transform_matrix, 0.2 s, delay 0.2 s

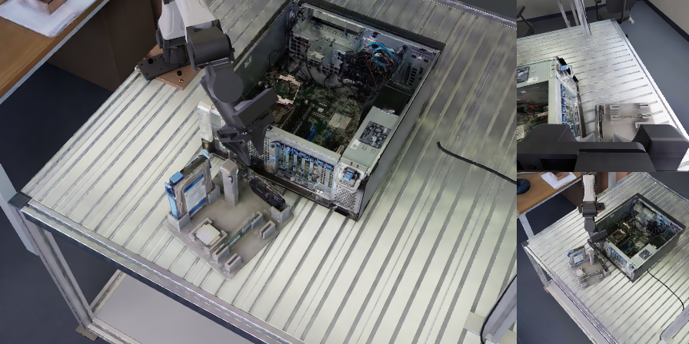R 505 -25 184, 66 23 -72, 30 -95 -4, 34. Camera 1226 -387 1235, -52 27 -81, 47 88 0
matrix: 0.692 0.297 0.658 0.505 0.188 -0.954 0.232 -0.025 0.697 -0.037 -0.717 0.184; gripper: 0.034

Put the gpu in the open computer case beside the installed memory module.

matrix: 0.700 0.333 0.632 0.525 0.206 -0.941 0.267 -0.010 0.684 -0.057 -0.727 0.159
